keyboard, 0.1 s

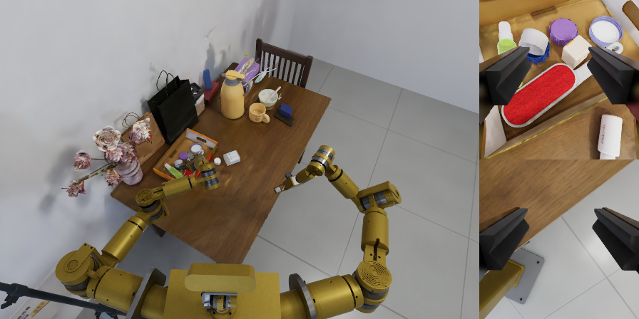R 224 1199 613, -17 95 26, 92 6 39, 64. L -262 1217 792, -36 75 56, 80 -6 60, 57. Camera 1334, 1 83 55, 100 -1 0

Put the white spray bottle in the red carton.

L> d29 f1 s4 i2 e6 z2
